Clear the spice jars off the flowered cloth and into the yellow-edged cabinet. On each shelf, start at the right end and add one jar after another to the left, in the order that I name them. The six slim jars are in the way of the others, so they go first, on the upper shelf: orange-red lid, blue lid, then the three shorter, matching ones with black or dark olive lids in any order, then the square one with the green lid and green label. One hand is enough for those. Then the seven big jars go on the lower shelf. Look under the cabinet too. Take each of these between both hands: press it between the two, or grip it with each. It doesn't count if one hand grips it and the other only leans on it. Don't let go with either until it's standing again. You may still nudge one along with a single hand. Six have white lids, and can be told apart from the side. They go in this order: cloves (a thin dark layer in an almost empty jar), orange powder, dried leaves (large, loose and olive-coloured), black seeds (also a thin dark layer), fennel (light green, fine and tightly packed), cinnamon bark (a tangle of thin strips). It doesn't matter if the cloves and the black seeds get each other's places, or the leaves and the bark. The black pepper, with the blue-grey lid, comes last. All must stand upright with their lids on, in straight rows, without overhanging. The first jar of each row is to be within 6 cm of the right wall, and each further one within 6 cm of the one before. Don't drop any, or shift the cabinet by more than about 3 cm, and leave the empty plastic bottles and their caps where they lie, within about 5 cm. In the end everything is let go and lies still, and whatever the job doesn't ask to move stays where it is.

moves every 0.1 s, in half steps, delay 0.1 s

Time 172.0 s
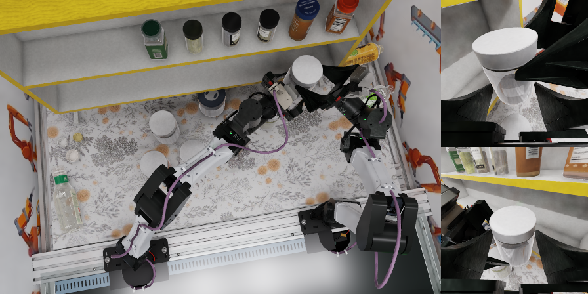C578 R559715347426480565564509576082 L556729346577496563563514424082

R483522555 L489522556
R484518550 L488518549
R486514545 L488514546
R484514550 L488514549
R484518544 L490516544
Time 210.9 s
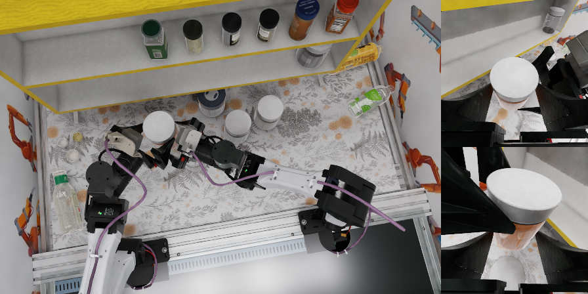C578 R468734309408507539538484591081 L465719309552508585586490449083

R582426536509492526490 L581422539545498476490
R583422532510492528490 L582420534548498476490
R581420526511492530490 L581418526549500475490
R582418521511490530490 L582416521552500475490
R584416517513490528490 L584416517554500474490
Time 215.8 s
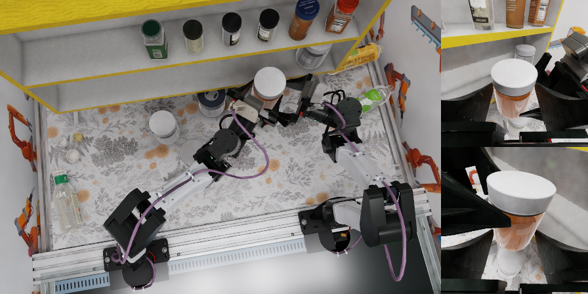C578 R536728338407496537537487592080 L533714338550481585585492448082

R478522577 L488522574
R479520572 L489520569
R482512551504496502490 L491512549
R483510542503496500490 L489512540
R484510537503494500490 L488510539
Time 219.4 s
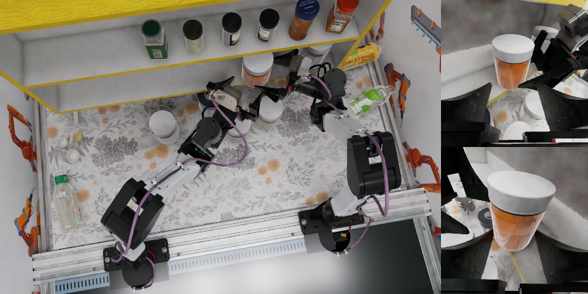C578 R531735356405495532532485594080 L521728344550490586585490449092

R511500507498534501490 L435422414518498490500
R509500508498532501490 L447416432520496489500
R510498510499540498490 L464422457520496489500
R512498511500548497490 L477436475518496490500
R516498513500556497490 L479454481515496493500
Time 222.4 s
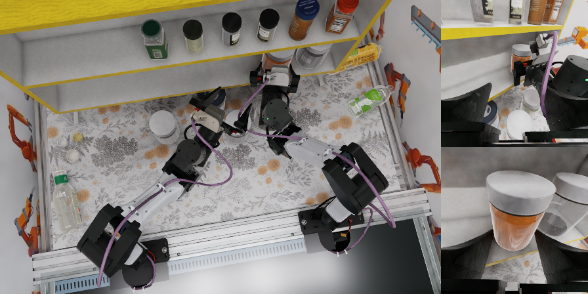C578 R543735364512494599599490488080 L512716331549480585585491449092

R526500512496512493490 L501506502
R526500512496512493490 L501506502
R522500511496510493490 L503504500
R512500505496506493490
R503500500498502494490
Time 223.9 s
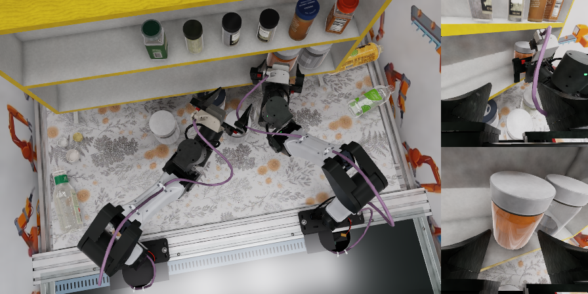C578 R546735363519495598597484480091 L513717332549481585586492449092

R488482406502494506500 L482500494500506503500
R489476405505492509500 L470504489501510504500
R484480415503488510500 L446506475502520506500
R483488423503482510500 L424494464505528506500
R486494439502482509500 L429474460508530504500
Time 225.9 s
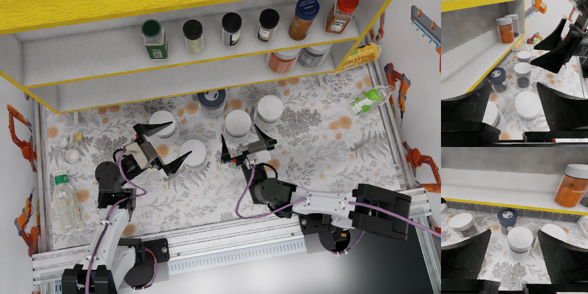C578 R514732311466492594594500534091 L476727305583491555556509418092

R460520426493464514500 L478530445505514512500
R453524412492458512500 L469542440503512513500
R462522428493464511500 L478530451505512512500
R464532431491466508500 L484544459505512512500
R463542430489464506500 L485564463500512513500
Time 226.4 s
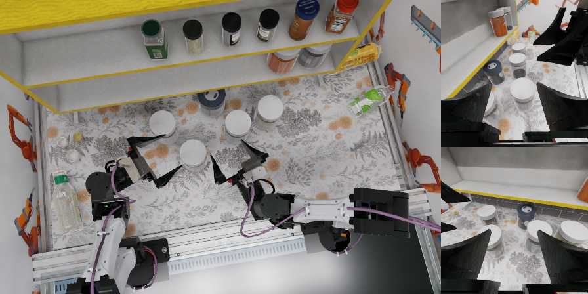C578 R507733300452492587587505548091 L472732297586495551551514415092

R454554419488460505500 L482584463499510514500
R454568432489464499500 L485590476499510514500
R461574449486470496500 L492596484497510513500
R467572463486476496500 L497594490496510511500
R468572474486478496500 L498590494499510511500
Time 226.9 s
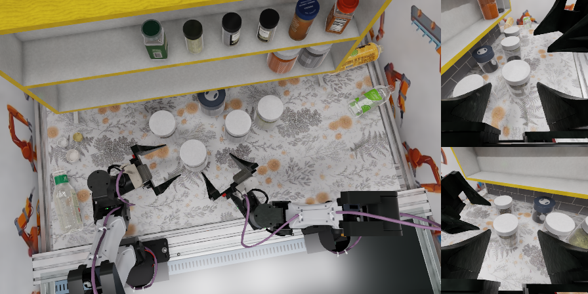C578 R499740290440495580580507560091 L469749293588504547546512412092

R469572481486480496500 L499576498505510512500
R471564487487482497500 L500564500509510511500
R477544488488486502500 L502544499512508508500
R479532494488488505500 L503532500514508507500
R479526494489490506500 L504526499512508505500
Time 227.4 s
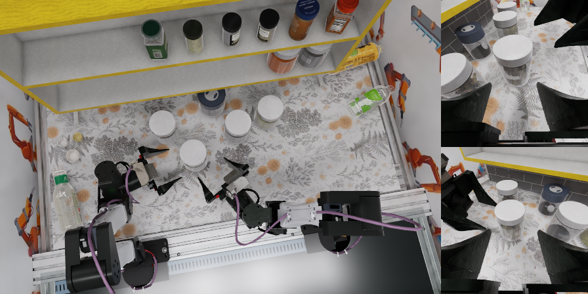C578 R496752289436503577577503563091 L469764294589511544544509410092

R481524495489490506500 L504522499509508505500
R483526496490490503500 L504516499508508504500
R485522494491490505500 L504512499510506502500
R485522494491492505500 L504510502508506504500
R486524493490492503500 L504510502508506504500
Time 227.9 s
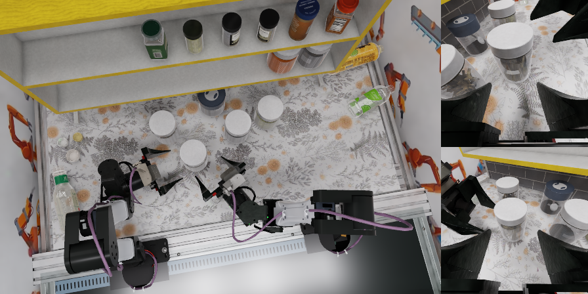C578 R494755291436505577577504564091 L469770294589513543542510410092

R488522495490492503500 L504508502508506504500
R489520493491492505500 L503510503506506501500
R492520491491490502500 L501502504506504501500
R494520489491490502500 L501494507508504501500
R494514489493490504500 L501488507511504501500
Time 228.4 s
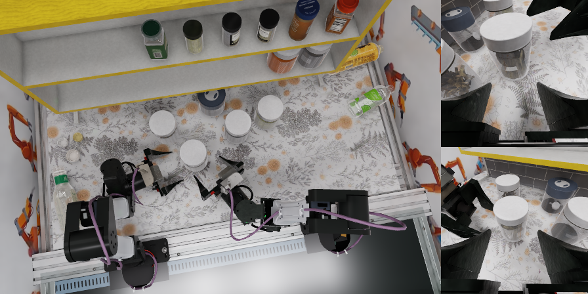C578 R493756291436506577577505563091 L470774294590514541540509409092

R495514491493492504500 L501488507511504501500
R495514488493492504500 L502488506508504501500
R498514491494494502500 L501488504508504501500
R501514494496496501500 L501490504507504499500
R503514497 L501492502
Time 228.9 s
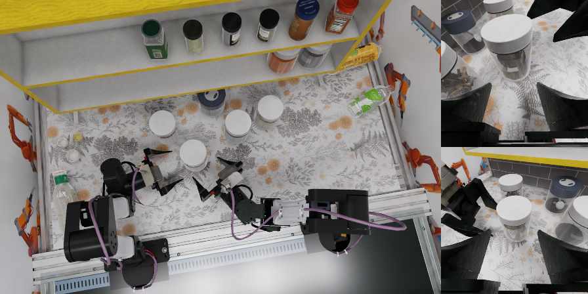C578 R492757290434506575575508565091 L470773295590514541540512409092

R506510498 L502492499
R506506501 L502496499
R506502501
hold
hold
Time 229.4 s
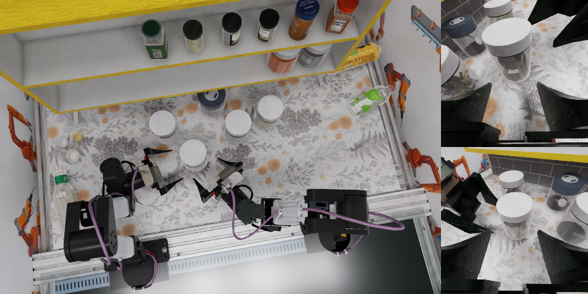C578 R492758290433507574575509566091 L470772295591512540539514409092

hold
hold
hold
hold
hold
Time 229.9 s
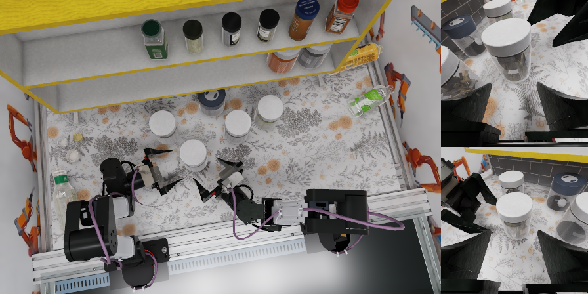C578 R492758290433507574575509566091 L470772295591512540538514409092

hold
R487506513 L515506506
R476510525 L531512513
R478508523 L529510513
R468496524 L525506521501494502500
R461488519502496506500 L518500529504490502500
R464488516502496506500 L516504526503490503500
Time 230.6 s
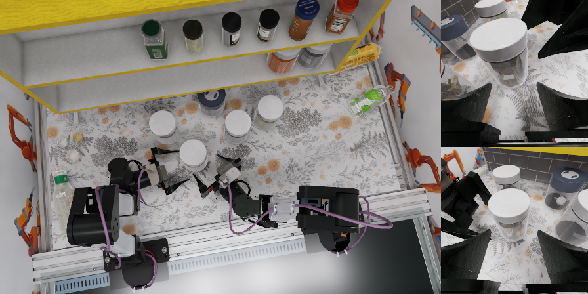C578 R491762294435509575576507565091 L475774295592512536535513407092

R469488513501496504500 L511502522503490503500
R475484510501496504500 L508498522504490502500
R472482513501496504500 L511500520501490502500
R473488514 L512502518500492503500
R472492513 L511500520501492502500
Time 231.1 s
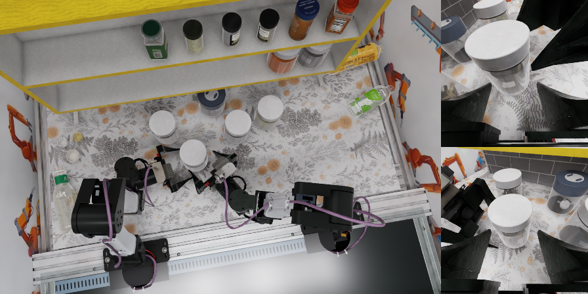C578 R488762297434508575575509565091 L479775297592512537535513407092

R473492512 L511500520501492502500
R473492512 L512502518498490501500
R475492513 L512502518498490501500
R480496511 L508502516498492501500
R482496507 L503502513500492500500
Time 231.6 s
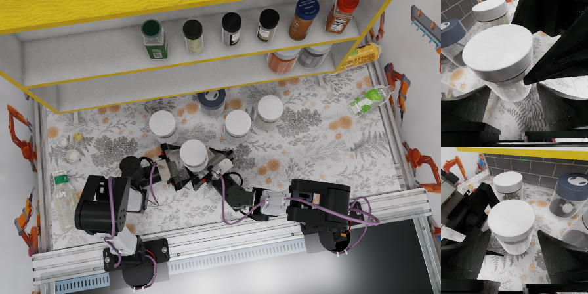C578 R485762299434508575575510565091 L482775298592512537536514408092

R487496503 L498502510500492500500
R486496501 L498502510501492502500
R487496503 L498500510500492503500
R487496503 L496500508500492503500
R490498503 L498500507
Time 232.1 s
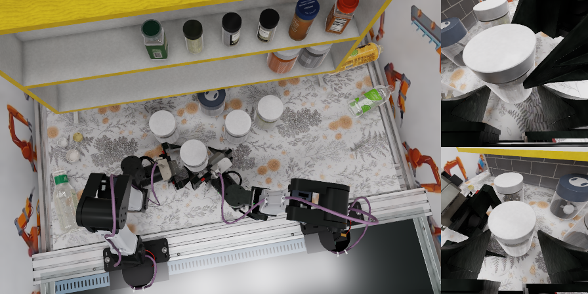C578 R484761300434507574575510566091 L482775299591512539537514408092

R496502501 L498498504
R498504501
R500504500
L500498497
L500498497
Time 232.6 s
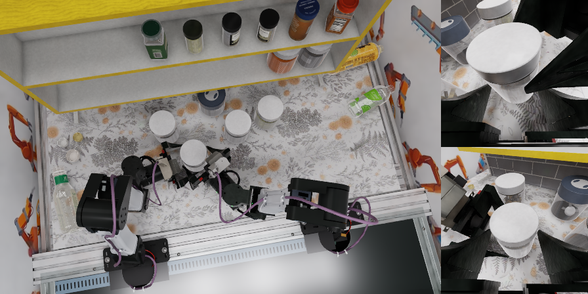C578 R483761300433508574574509566091 L482775300590513541539514409092

L501500494
L501500494
L501502494
L501502494
L501504494
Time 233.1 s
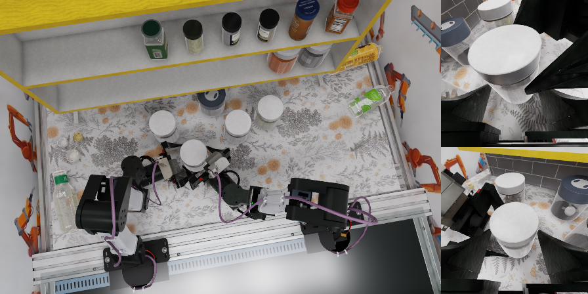C578 R483761300433508574574508566091 L482775300590513541539514409092

L499504496
L500502497
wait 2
R500498500501500502475 L502502499500502500475
R500500500501500502475 L502502499500502500475
R499500498501500502484 L500500500500500500484
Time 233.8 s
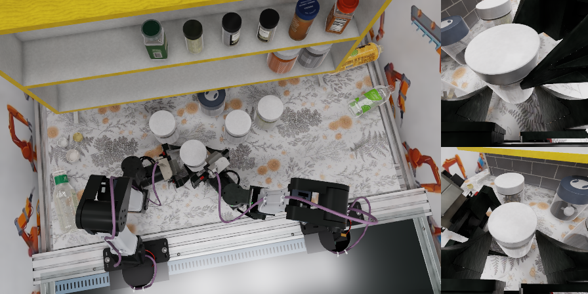C578 R484761300434508574575508566082 L482775300590513541539514409083

R499498498501500502485 L500500500502500499485
R499500498500500503485 L500500500502500499485
hold
R500478497 L500478500
R502456499500500500490 L500458500500500500490
R510426490501498502490 L507426489502496499490
R519400479505494503490 L516398479505496496490
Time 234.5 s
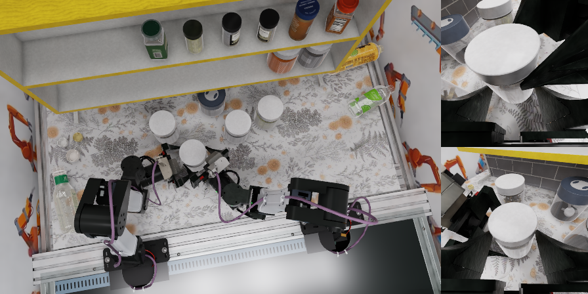C578 R483760300433507574574508566082 L481773300590514541540512409083

R533392465508490506490 L529388466506490492490
R545396458510486510490 L540392457505486491490
R545390476510482515490 L538386474504484489490
R540376501512480518490 L533374499503482487490
R528368534515480524490 L524366535504482483490
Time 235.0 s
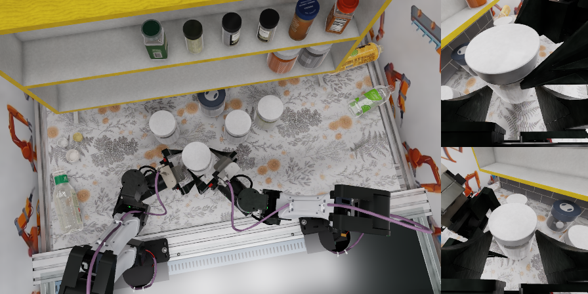C578 R488740294427500568568505573082 L486754294586510550549515414083

R529362557517482527490 L523358559504484483490
R531368573520484530490 L528364575508488481490
R538368580521484529490 L536366585512490480490
R551394577519488523490 L550390583513494481490
R559410568515490521490 L558406577514498483490
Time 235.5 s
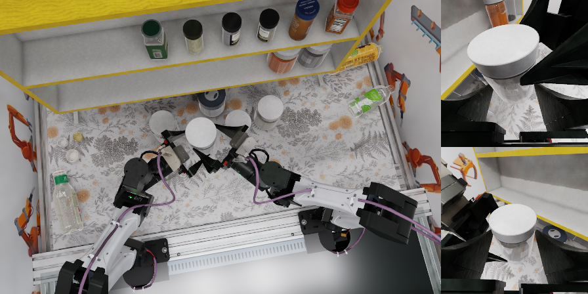C578 R492723308421486559559507581082 L490736307580505560559513421082

R561420559514492520490 L562414566516500482490
R567428554511494517490 L568424561516502484490
R572436550509496514490 L573430557515504487490
R571438543507500512490 L573434551515508490490
R558442527507500512490 L558436536515508490490
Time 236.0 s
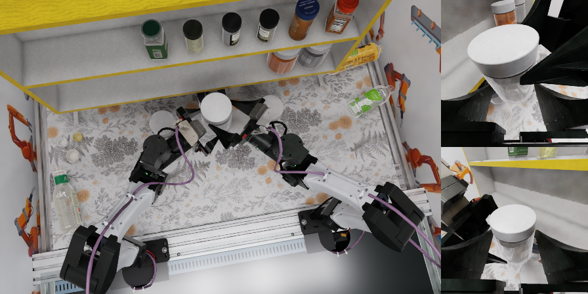C578 R503719322419484556556508583082 L500733321577504563563511423082

R551448518508500509490 L551444528515508490490
R545452514508502509490 L546450522515508493490
R545454514508502509490 L545452523515510493490
R542454510508502509490 L542450520515510493490
R536454506508502509490 L538452515515510493490
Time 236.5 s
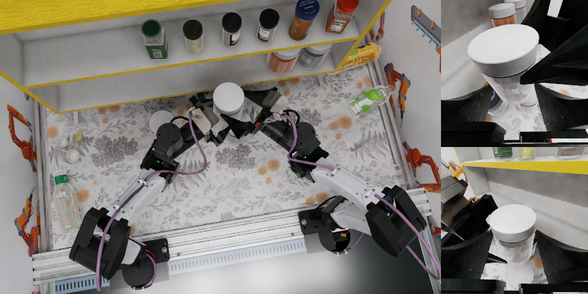C578 R510719328419486557556509582082 L507733327578505562562510422082

R534454503509502508490 L534452511515508493490
R533454502510502510490 L532452510515508493490
R533454502510502510490 L533450512515508493490
R533454502510504510490 L533450512515510493490
R528454500510504510490 L530450509515510493490
